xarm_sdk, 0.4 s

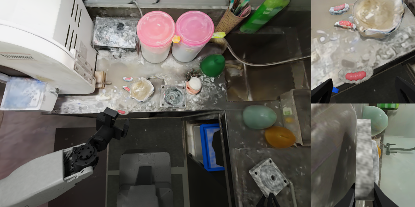R 167 -550 65, 92 -32 -23, 22 -8 97, 20. L 517 72 64, 64 -30 -71, -42 -91 0, 82. Base. Head -8 48. Camera 483 -61 589, 16 -5 -99, -3 -100 4
right.set_servo_cartesian([167.2, -549.7, 65.5, 103.4, -0.1, 70.9])
right.set_gripper_position(193)
left.set_servo_cartesian([516.7, 71.8, 63.8, -179.8, -45.0, -25.3])
left.set_gripper_position(774)
base.move(0.0, 0.0, 0.0)
head.move(-7.9, 48.2)

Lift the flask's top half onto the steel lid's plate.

right.set_servo_cartesian([170.0, -552.0, 65.6, 102.5, -0.2, 70.5])
right.set_gripper_position(0)
left.set_servo_cartesian([510.1, 82.1, 58.8, -179.7, -44.8, -22.8])
left.set_gripper_position(785)
base.move(0.0, -0.1, 0.0)
